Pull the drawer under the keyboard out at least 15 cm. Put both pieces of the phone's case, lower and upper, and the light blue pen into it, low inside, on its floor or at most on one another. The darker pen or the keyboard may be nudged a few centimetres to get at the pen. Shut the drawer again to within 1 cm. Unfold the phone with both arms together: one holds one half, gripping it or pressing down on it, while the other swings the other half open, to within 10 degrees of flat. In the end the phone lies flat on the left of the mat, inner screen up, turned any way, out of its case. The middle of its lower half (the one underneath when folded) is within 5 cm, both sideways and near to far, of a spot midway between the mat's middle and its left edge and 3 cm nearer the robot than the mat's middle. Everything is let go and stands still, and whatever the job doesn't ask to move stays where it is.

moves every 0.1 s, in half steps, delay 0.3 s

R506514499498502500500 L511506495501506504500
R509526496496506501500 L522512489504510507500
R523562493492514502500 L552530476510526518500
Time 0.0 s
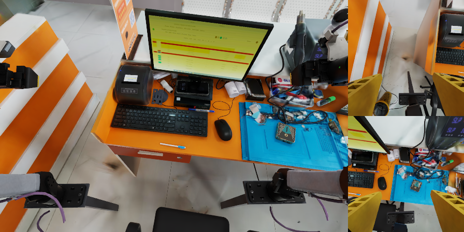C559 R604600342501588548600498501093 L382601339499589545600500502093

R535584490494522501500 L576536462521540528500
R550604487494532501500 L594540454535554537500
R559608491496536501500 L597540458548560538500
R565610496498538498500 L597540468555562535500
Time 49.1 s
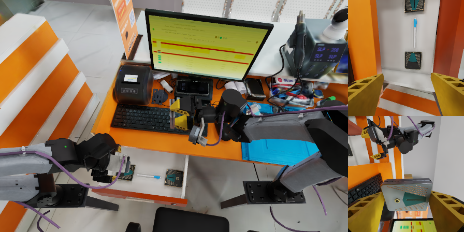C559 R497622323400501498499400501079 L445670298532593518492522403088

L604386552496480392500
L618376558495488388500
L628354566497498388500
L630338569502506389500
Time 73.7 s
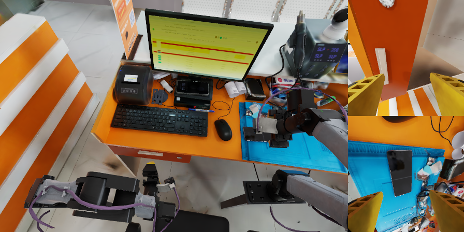C559 R597658328503594534506465594088 L478700301504533594509594467090

R499500504 L481476496509506514500
L487476497508504510500
L489482498506504507500
L494488501503502505500
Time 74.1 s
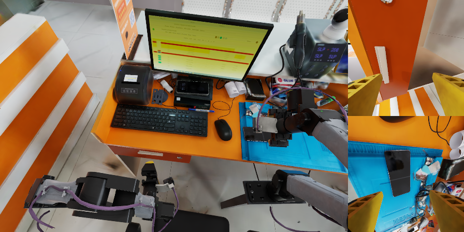C559 R597658329503593536506464593088 L476699301504531595506595469092

L496494501
hold
hold
hold
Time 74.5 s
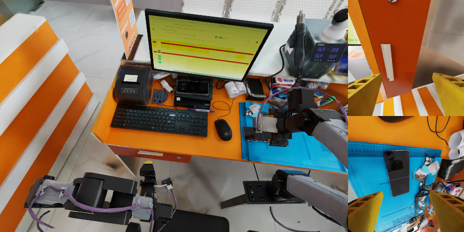C559 R597657329503593537506463593088 L475697300505529596504596471092

hold
hold
hold
hold
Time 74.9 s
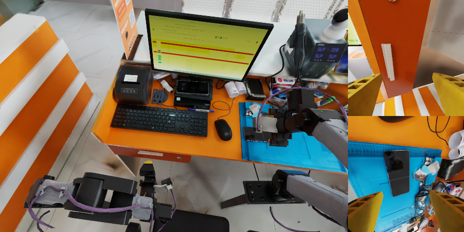C559 R597657329503593536506463593088 L475697300504529596502596471092

hold
hold
hold
hold
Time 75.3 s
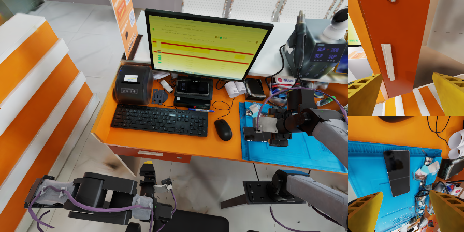C559 R597657329503593536506463593088 L475696300504529596502596471092

hold
hold
hold
hold
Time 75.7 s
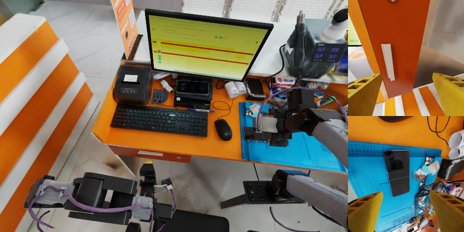C559 R597657329503593536506463593088 L475696300504529596502596471092

done
